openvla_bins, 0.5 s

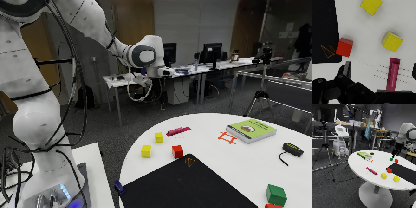R 14 20 796, 6 94 35, -45 -29 85, 90. Camera 584, -3 -93 -38

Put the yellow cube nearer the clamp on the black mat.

131 162 165 130 148 137 255
